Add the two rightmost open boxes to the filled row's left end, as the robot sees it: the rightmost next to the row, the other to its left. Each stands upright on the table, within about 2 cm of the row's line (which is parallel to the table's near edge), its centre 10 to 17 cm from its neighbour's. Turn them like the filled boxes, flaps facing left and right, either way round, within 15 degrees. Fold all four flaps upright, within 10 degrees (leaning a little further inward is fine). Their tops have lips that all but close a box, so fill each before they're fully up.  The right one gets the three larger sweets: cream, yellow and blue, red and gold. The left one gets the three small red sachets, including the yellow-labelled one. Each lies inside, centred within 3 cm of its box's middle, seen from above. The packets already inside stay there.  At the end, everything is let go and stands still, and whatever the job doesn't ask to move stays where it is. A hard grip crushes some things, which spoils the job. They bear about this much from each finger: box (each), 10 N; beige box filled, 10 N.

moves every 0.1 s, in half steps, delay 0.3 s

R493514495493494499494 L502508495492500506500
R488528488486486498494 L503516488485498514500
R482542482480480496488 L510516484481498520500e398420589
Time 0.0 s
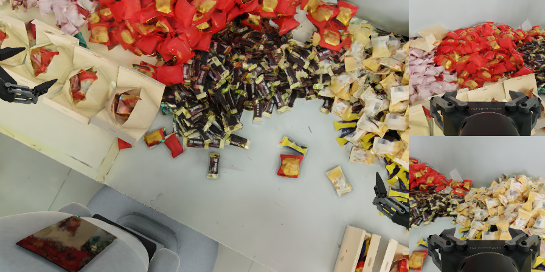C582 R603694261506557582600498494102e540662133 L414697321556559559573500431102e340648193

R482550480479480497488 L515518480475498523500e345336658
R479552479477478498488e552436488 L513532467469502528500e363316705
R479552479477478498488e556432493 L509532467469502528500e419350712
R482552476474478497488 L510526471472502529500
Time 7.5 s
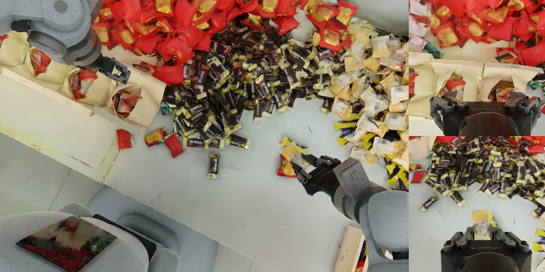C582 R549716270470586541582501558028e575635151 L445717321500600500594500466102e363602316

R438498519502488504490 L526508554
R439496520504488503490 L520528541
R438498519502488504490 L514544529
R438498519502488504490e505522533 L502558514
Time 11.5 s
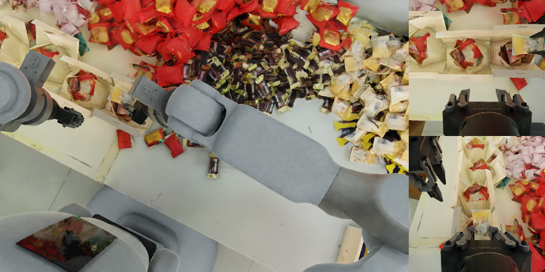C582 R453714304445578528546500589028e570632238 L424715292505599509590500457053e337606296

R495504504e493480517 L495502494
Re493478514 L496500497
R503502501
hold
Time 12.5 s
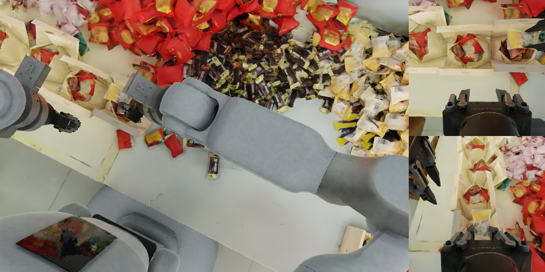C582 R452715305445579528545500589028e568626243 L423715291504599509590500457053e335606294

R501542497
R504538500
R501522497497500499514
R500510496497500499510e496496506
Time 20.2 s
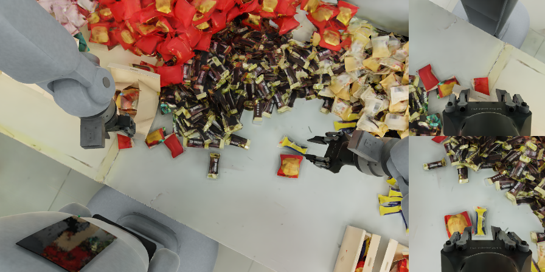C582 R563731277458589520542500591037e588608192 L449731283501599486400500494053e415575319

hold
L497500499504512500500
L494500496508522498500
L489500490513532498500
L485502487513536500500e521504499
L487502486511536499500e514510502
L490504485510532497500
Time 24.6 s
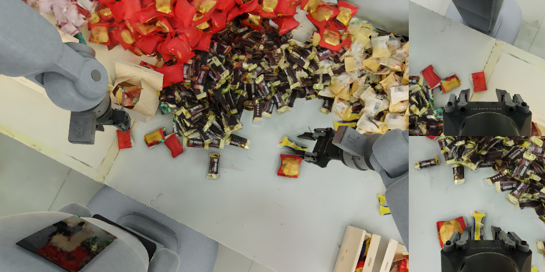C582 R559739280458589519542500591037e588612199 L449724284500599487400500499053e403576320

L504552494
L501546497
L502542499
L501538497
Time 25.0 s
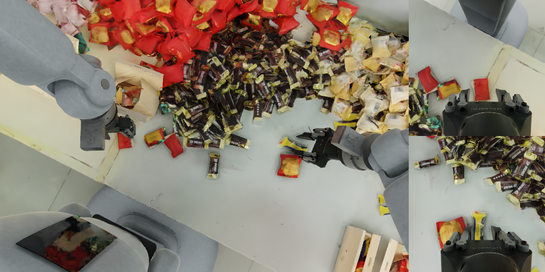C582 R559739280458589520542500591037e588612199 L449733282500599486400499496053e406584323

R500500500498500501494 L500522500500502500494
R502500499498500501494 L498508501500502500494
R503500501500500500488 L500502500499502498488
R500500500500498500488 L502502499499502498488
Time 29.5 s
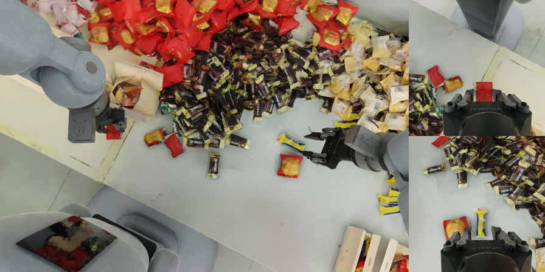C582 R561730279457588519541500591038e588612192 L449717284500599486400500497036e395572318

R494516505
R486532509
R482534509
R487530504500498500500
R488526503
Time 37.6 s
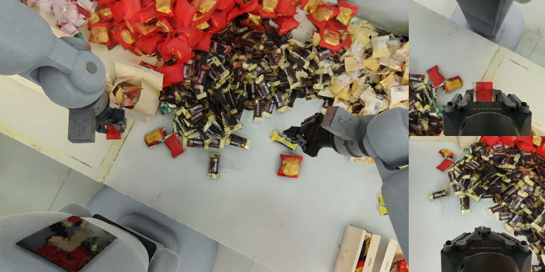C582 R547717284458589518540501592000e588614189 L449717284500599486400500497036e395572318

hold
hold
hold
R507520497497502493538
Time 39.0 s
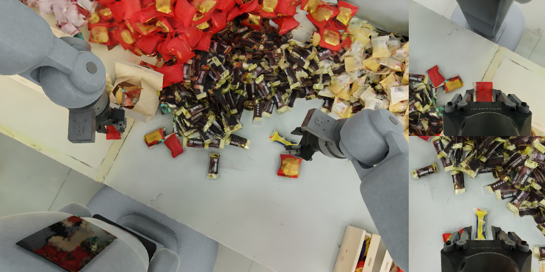C582 R553733282476596513546500589038e588617195 L449717284500599486400500497036e395572318

R497516504
R499516503
R499516503
R496516502
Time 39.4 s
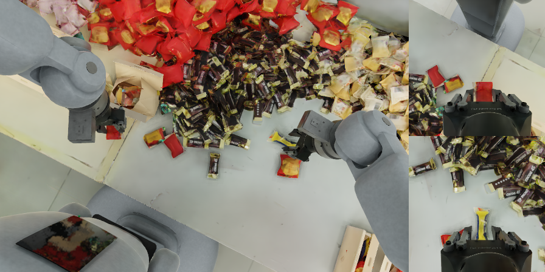C582 R553737281476596512546500589038e587620196 L449717284500599486400500497036e395572318

R496512502
R498506501
hold
R500502500500500500494
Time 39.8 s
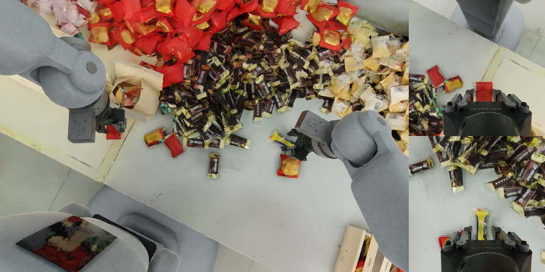C582 R552739282476596512546500589038e587621197 L449717284500599486400500497036e395572318

R500502500500500500494
R500502500500500500488
R501502497500500500488
R501502497500500500488
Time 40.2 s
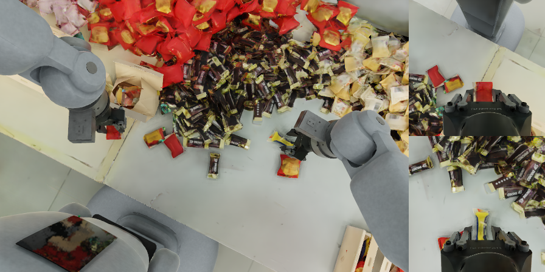C582 R552739282476596512546500589032e587621198 L449717284500599486400500497036e395572318

R501502497500500500488
R500500500500500500488
R500500500500500500490
R502500499500500500491
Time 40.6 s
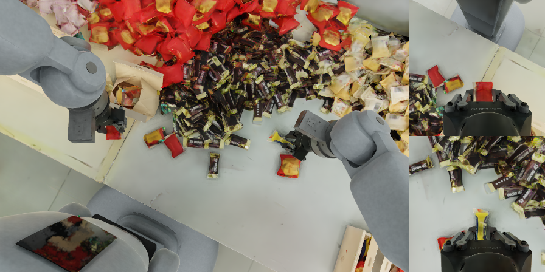C582 R552740282476596512546500589019e587621198 L449717284500599486400500497036e395572318

R502500499500500500494
R500500500500500500494
R500500500500500500504
hold
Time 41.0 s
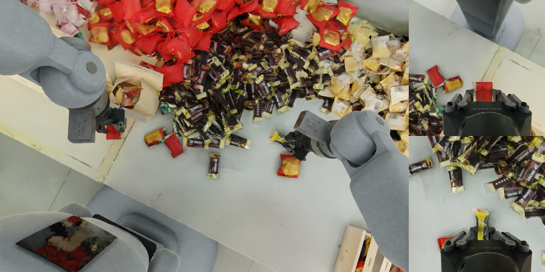C582 R552740282476596512546500589018e587621197 L449717284500599486400500497036e395572318

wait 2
R500482500500500500507
R498464501
R494446505503500501500
R485440510504498503500
R475428512505496506500
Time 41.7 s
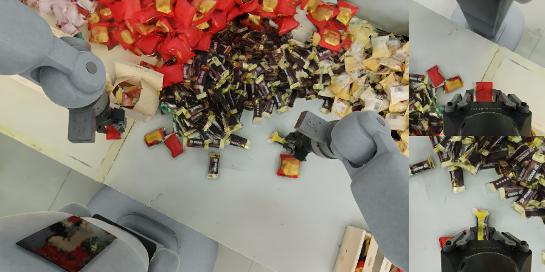C582 R552737281476596512546501589018e587620196 L449717284500599486400500497036e395572318

R465418515506496508500
R469426515505498506500
R475438512505498506500
R486466507
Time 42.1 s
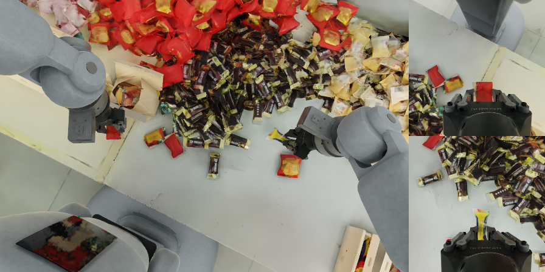C582 R548724282472595513545501589018e588616193 L449717284500599486400500497036e395572318

R495486504
R496496502
R496496502
R497496504
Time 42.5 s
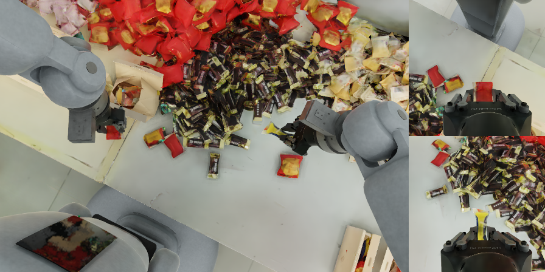C582 R545717284470594515544500590018e588614191 L449717284500599486400500497036e395572318

R499496503
R501496502
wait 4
R477500507500498500500 L495498507502488499506
R455498513501498502500 L490498516502474499500
R439498516502496504500 L484498521500466500500
R440500513500496504500 L483500524500462500500
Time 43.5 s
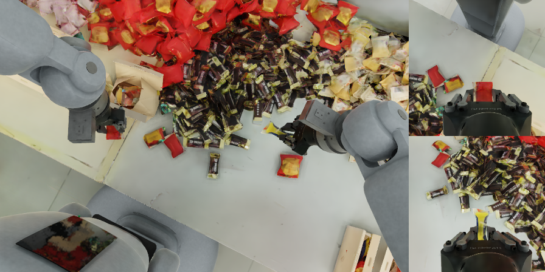C582 R544717284470594515544500590018e588614192 L449717284501599486400500494036e393573318

R440500513500496504500 L483500526500460500500
R441500515502496504500 L483498524500460500500
R440500513502496504500 L483498526500460500500
R440500513502496504500 L483498526500460500500
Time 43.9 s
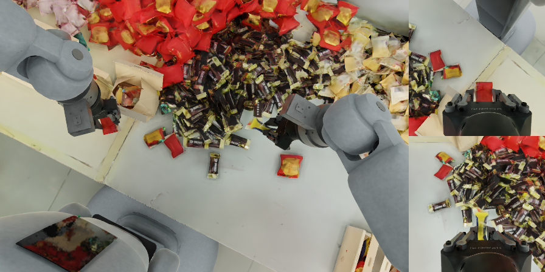C582 R531716288466593516542500591018e588616198 L445717289505599487407500465036e382575317

R440500513502496504500 L482498527500460500500
R440502513500498504500 L482498527500460500500
R440500513500498504500 L482500527500460500500
R440500513502496504500e492500539 L483500526500460500500e471498485
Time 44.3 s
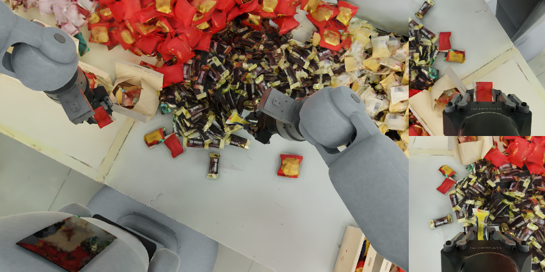C582 R521715291464592516540500592018e587617203 L442716293508599488418500442036e373577315

R440500513502496504500e492496539 L482500527501460502500e477492484
R443502512502496504500 L481498529503462501500
R444502513 L482498527502462499500
R442502512500496504500 L481498525500460500500e477494484
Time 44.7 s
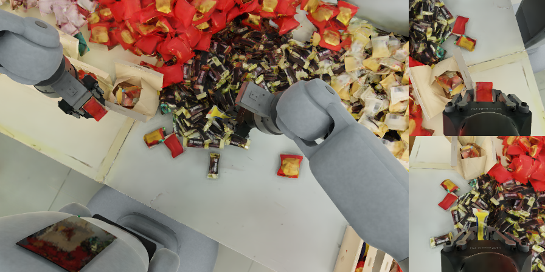C582 R509714294461590517539500592018e585619209 L438716298510599491438499421036e364579312

R440500513500496504500 L483498524500460500500e487486486
R443500516502498504500e486492544 L481498529501462502500
R443500516502496504500e485488547 L480500527500462500500
R447502514502494504500 L483500528500460500500
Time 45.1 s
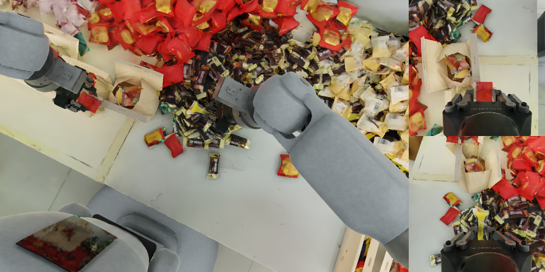C582 R498714296458589516537500593018e583620217 L435716303513599495463500407036e358580308

R446504517 L482498527500460500500e499478489
R444504518502498504500 L479498530503462501500e503474492
R442502519e476488551 L479498530503462501500
R444504518e472480558 L479500526501462502500
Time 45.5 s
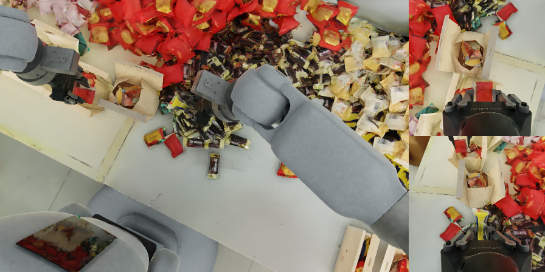C582 R487714300455588517535500594018e580619226 L431716307514599498491499400036e353580305

R450504520 L481500525500460500500e496490491
R450506520 L482500527500460500500e499486494
R449506522 L483508524501468502500
R446504521e462484556 L486516522501476502500
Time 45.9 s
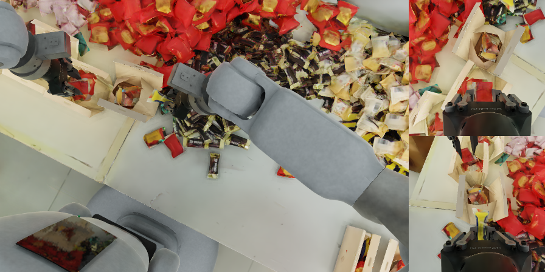C582 R475713303453587517534500594018e575619235 L428716312514599502520499402036e352578303

R447504523e459476557 L492538511500486500500e538492524
R452506525 L498552505e560490538
R450510526 L491554500
R448510525e454490548 L493548499
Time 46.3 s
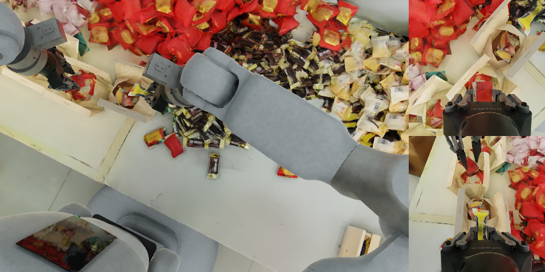C582 R463713308453587517534500594018e567619245 L426720316514599505537500407036e355578305

R458526518e457486545 L499538503e551500529
R478544515 L500532504e555494527
R495552504 L495520503501502502514
R498550501 L493510499499500503510
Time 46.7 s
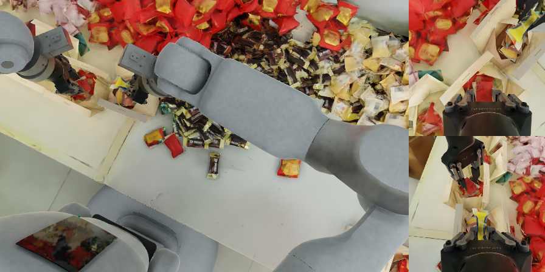C582 R453715312453586517534500594018e561618253 L425728316514599505538500407036e362578310

R502544499e483496515 L498502501500500500507
R502540499e482490518 Le525484506
R507524501501500497514 Le525484506
R505512502499500498510
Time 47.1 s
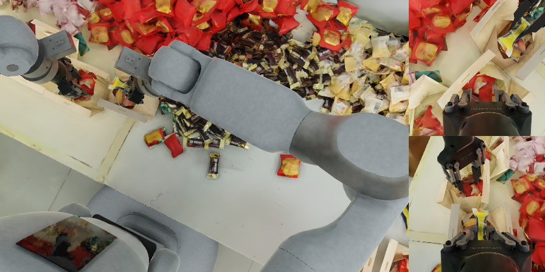C582 R452724313453586517534501594018e557619256 L425731316513599505537500407046e367578313

R503506501499500498507
R503504501
R502504499
R502504499
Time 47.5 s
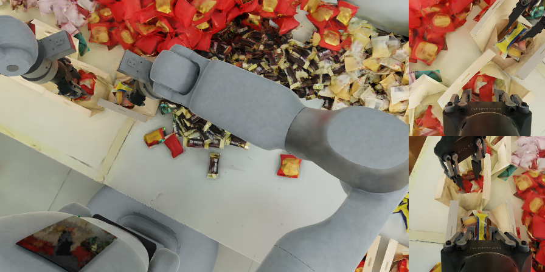C582 R453726313453587517534500594027e555618257 L425731316513599505537500407046e369576313

R502476499 L500478500
R502446499 L500458500
R497426504 L502440499
R499426503 L500430496e495436462
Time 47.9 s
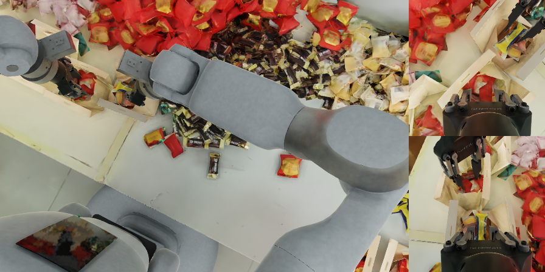C582 R453724313454587516534500594027e556616257 L425728316513599505537500407046e369573311

R498456501e497446504 L501448497e513442472
R498482501e491454509 L499472498
R504502498 L496486497
L499486498e522476494
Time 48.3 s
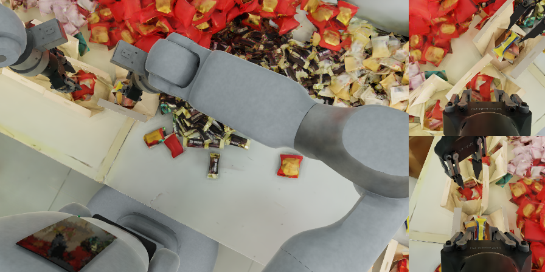C582 R452712313453587517534501594027e557610257 L425718317513599505537500407046e368565307

L499488498e529472495
Re488474508 L499488498
Re486468509 L499490498
L499494498
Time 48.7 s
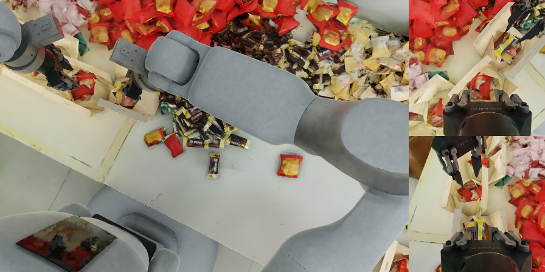C582 R453713313454587517534500594027e556605258 L425715316513599505537500407046e370560304

Le513492498
Le513492500
hold
hold
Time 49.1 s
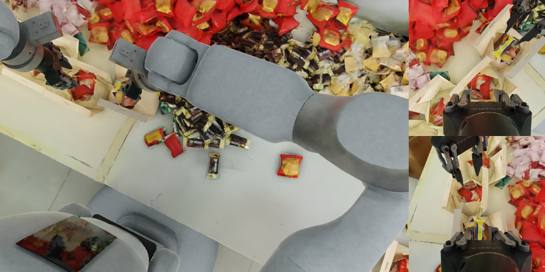C582 R453713313454587517534500594027e554602259 L425714316513599505537500407046e372558304

hold
hold
hold
hold
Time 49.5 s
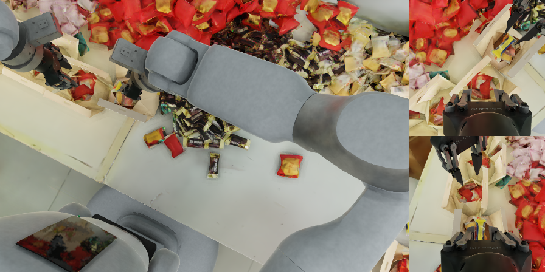C582 R453713313454587517534500594027e555602259 L425713316513599505537500407046e373557304

R520500490500500500537
R541502480500500500537
R559504474500500500527 L515500490500512500507
R557504471500500500508 L531502481501522502507e544494512
R557504471 L544502472501530502505e557494517
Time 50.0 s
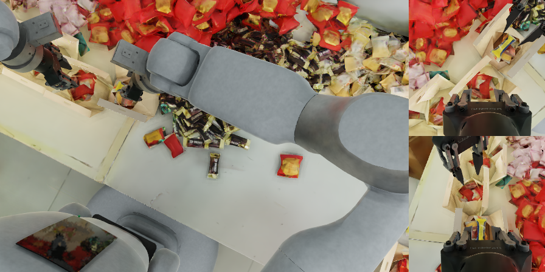C582 R458713311454587517533500594059e558601256 L425714316513599505536500407047e376557304

R554504470 L549504468500534500500
R557504471498508501500 L552504469500536500500
R554504470498514501500 L552504469501536502500
R554504470500520500500e534486455 L552504469501536502500
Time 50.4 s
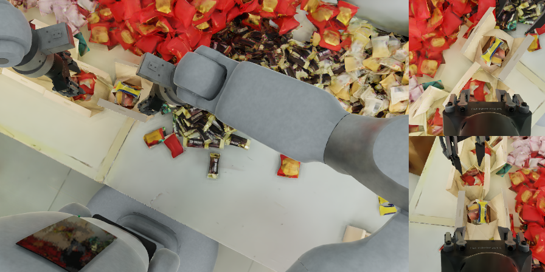C582 R467714306454587517533499594064e564599249 L432714311513599503519500402052e383556306

R553504468499524498500e531484454 L551504467498534501500
R555506467497526499500 L550504470500534500500
R555506467498526501500 L551504473503536501500
R554508465498526501500 L551504471501536502500
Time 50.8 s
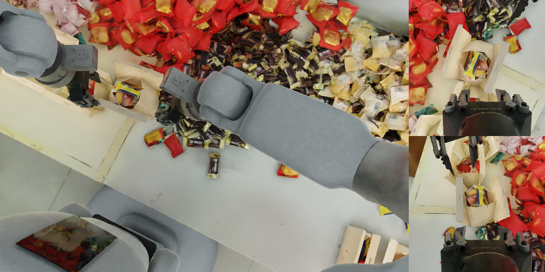C582 R478714301456587523546499589064e572598240 L442715305513599499495500400052e394557309

R551508462497526499500e529496449 L551506471500536500500
R551508462497526499500e523492451 L551506473500534500500
R551506467498524501500 L552506470500534500500
R553506468498526501500 L554508474502534499500
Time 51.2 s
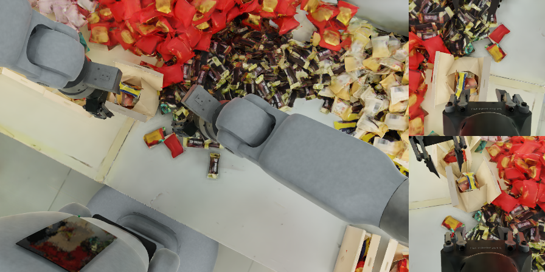C582 R489716295462587530562500578064e578597229 L452716299511599497470500405052e406557310

R553506468498526501500 L551510473502534499500
R551506467498526501500 L553510472500534500500e536528511
R552506469500526500500 L553510472501534502500e529534515
R551506467500526500500 L556512473500532500500
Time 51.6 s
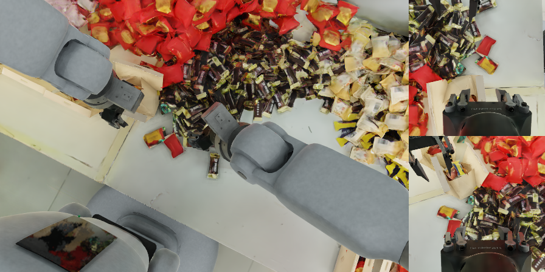C582 R501717288469588537577501564064e583598216 L463717292509599494445500416052e418560310

R550506465498526501500e513500443 L555512471502532499500
R551506467498526501500e510500442 L552516475502534499500
R552506470500526500500 L551518473500536500500e532542511
R552506469498526501500 L543524479500528500500e516554524
